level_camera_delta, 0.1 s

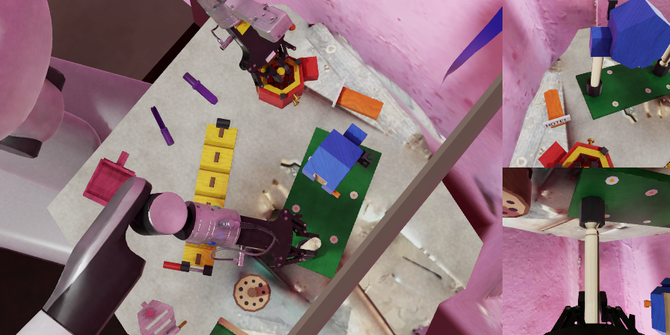R 87 1200 94, 85 51 -11, 13 0 99, 18. L 48 1265 392, 56 69 -46, -64 1 -77, 13. Camera 1343, 0 98 18, 100 0 0

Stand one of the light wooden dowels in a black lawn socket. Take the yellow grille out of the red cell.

R498501500500500500482 L500500500500500500487
